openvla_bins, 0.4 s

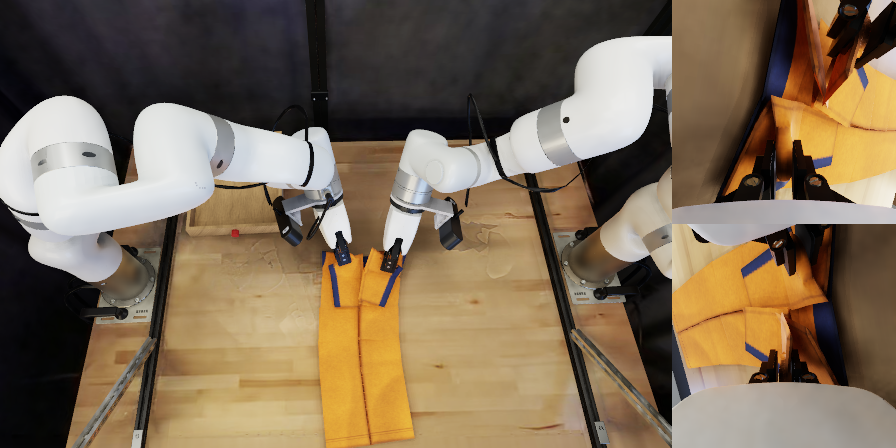R 117 90 951, -19 84 50, 17 -47 86, 12. L 16 76 974, 24 83 51, 24 45 -86, 12. Camera 964, 0 -43 -90

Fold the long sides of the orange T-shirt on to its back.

128 128 130 128 128 128 0 129 128 131 128 128 128 0
